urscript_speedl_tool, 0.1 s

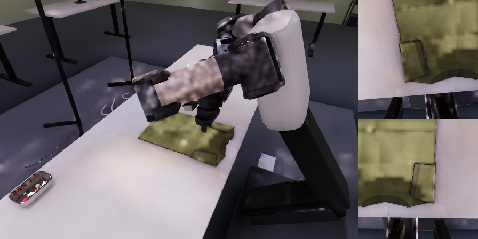R 203 595 896, 0 100 0, 44 0 90, 31. L 114 595 713, 0 100 0, 53 0 85, 32. Camera 755, 0 61 79, 100 0 0

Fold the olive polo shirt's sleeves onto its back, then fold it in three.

speedl(in_tool([0.055, -0.002, 0.021, 0.01, 0.01, 0.28]), a=5) # right
rq_move(78) # right
speedl(in_tool([0.056, 0.000, 0.018, -0.04, -0.01, -0.25]), a=5) # left
rq_move(74) # left
